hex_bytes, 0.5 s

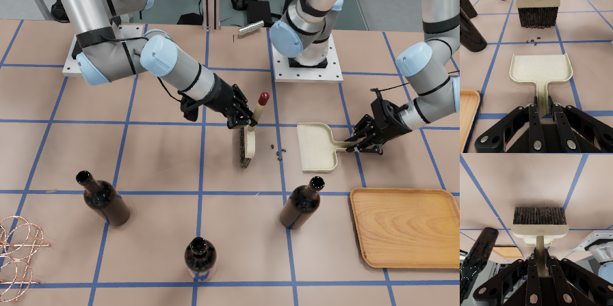R 87 654 476, 70 71 -1, 0 1 100, 20. L 408 781 478, -55 83 0, 0 0 100, 27. Camera 801, 4 87 49, 100 -4 0

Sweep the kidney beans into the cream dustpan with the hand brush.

6F780390D7FE7F8802FFD800800800800800800FFF
